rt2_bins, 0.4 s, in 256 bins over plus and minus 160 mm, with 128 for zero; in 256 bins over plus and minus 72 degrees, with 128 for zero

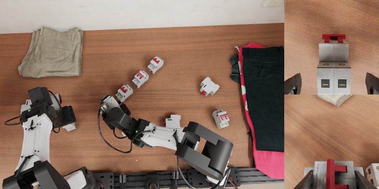R 293 167 89, 65 56 -51, 65 -76 0, 43. L 248 348 81, 20 7 -98, 34 -94 0, 71. Camera 28 24 904, 36 0 -93, -4 -100 -1

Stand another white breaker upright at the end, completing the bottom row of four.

0 133 135 118 129 128 128 166 130 129 115 128 128 128 58
